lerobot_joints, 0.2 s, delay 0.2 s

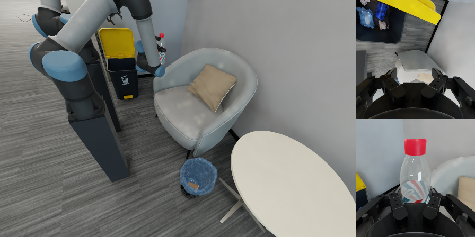R joints -149 -33 106 -233 -76 -5, 524 288 780, 66 67 -35, 72 -70 0, 62. L joints -113 -53 88 -112 -131 -28, 273 823 828, 53 -41 -74, 85 28 45, 85. Camera 161 -823 1242, 33 59 -74, 92 -38 11
{"right_j1.pos": -149.0, "right_j2.pos": -32.6, "right_j3.pos": 106.5, "right_j4.pos": -233.1, "right_j5.pos": -76.2, "right_j6.pos": -5.4, "right_grip.pos": 73, "left_j1.pos": -112.9, "left_j2.pos": -52.6, "left_j3.pos": 87.8, "left_j4.pos": -112.2, "left_j5.pos": -130.6, "left_j6.pos": -28.2, "left_grip.pos": 100}

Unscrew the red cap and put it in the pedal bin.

{"right_j1.pos": -149.0, "right_j2.pos": -32.6, "right_j3.pos": 106.5, "right_j4.pos": -233.1, "right_j5.pos": -76.2, "right_j6.pos": -5.4, "right_grip.pos": 27, "left_j1.pos": -135.1, "left_j2.pos": -61.0, "left_j3.pos": 93.3, "left_j4.pos": -113.1, "left_j5.pos": -119.0, "left_j6.pos": -11.4, "left_grip.pos": 100}
